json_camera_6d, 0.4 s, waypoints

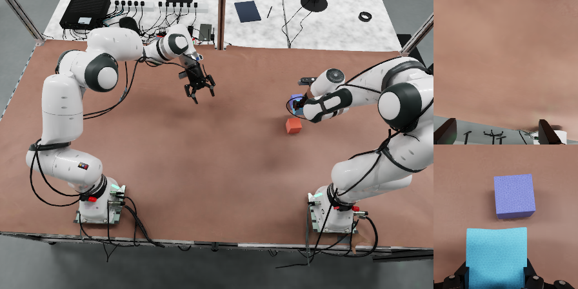R 436 -186 1293, -2 20 98, 100 -4 3, 54. L -56 -218 1236, 36 87 33, 86 -45 25, 89. Camera 1175, 1 -45 -89
{"right": {"position": [0.436, -0.186, 1.293], "rotation": [-0.050, -0.979, 0.200, 0.998, -0.044, 0.034], "gripper": 0.054}, "left": {"position": [-0.056, -0.218, 1.236], "rotation": [-0.368, -0.192, 0.910, 0.858, -0.447, 0.253], "gripper": 0.089}}

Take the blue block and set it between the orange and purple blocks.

{"right": {"position": [0.432, -0.171, 1.339], "rotation": [-0.023, -0.977, 0.211, 0.999, -0.017, 0.028], "gripper": 0.013}, "left": {"position": [-0.056, -0.218, 1.236], "rotation": [-0.368, -0.192, 0.910, 0.858, -0.447, 0.253], "gripper": 0.089}}
